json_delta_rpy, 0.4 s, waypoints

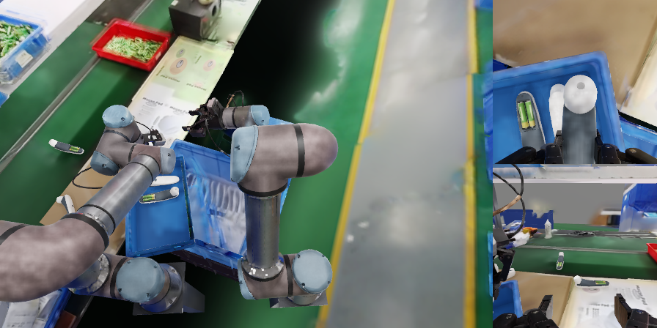R 565 143 291, 26 89 -37, 96 -28 0, 70. L 413 298 215, 1 1 -100, 100 -5 0, 33. Camera -127 -50 1181, 49 -2 -87, -5 -100 0

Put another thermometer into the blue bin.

{"right": {"position": {"x": 0.1, "y": 0.0, "z": 0.0}, "rotation": {"roll": 0.1, "pitch": 0.1, "yaw": 0.0}}, "left": {"position": {"x": -134.9, "y": -27.1, "z": -57.9}, "rotation": {"roll": 0.0, "pitch": 0.2, "yaw": 12.4}, "grip": 0.00}}
